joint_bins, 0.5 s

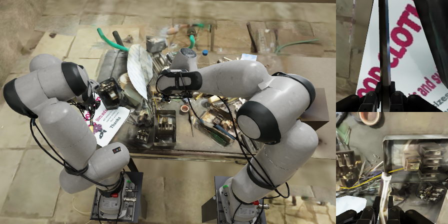R joints 32 7 7 -129 25 144 108, 428 90 187, -2 31 -95, -100 -1 1, 17. L joints 34 19 -7 -138 20 152 -3, 419 532 30, -10 9 -99, 21 -97 -11, 17. Camera -197 24 1115, 50 3 -86, 5 -100 -1

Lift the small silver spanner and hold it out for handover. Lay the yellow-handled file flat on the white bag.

128 128 128 128 126 129 129 0 129 128 127 128 126 128 131 0
